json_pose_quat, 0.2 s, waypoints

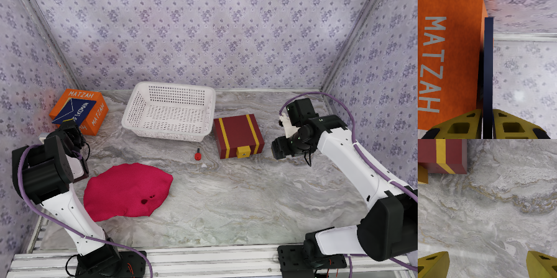R 302 -258 164, 34 -3 -94, 16 -98 9, 60. L 464 506 126, 95 30 -13, 13 5 99, 6. Camera -122 35 848, 57 -4 -82, -4 -100 2
{"right": {"position": [0.302, -0.258, 0.164], "rotation": [0.032, 0.981, 0.085, 0.172], "gripper": 0.060}, "left": {"position": [0.464, 0.506, 0.126], "rotation": [0.391, 0.444, 0.608, 0.529], "gripper": 0.006}}

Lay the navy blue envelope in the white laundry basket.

{"right": {"position": [0.254, -0.299, 0.165], "rotation": [-0.013, 0.986, 0.114, 0.123]}, "left": {"position": [0.463, 0.507, 0.172], "rotation": [0.394, 0.441, 0.603, 0.536], "gripper": 0.000}}
